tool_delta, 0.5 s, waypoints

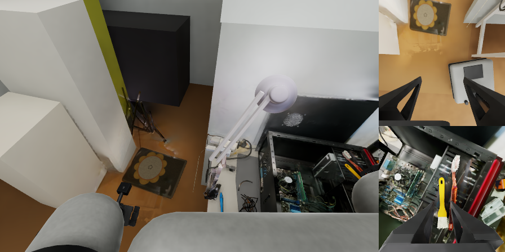R 675 578 319, -11 89 45, 97 1 23, 34. L -255 753 234, 6 94 33, 98 -1 -17, 89. Base. Camera 790, 0 72 70, 100 -1 0

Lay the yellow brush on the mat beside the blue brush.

R498501504500500500501 L500500500
